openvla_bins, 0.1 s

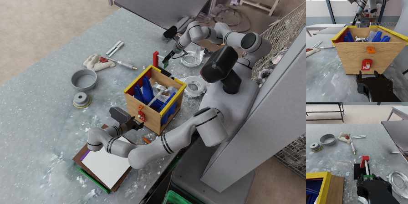R 82 -258 1255, -36 23 90, 64 -65 42, 42. L -84 103 1099, 45 -15 88, 81 49 -32, 57. Camera 1090, 0 -56 -83

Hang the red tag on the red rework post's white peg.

134 134 126 123 130 132 0 128 128 128 128 128 128 227
